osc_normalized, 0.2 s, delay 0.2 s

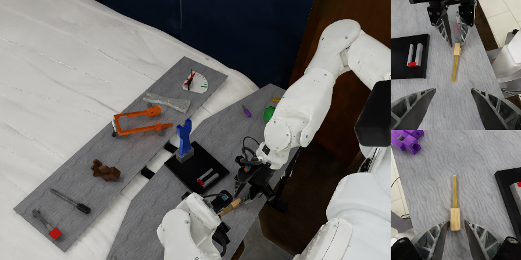R 253 6 171, 18 43 -88, 92 -39 0, 27. L 276 129 239, 4 -50 -87, -95 24 -19, 50. Camera 108 450 1038, 36 -52 -78, -82 -57 0

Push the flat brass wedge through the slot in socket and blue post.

[0.001, -0.001, -0.005, 0.000, 0.000, 0.000, 0.35, 0.000, 0.000, 0.000, 0.000, 0.000, 0.000, -0.21]
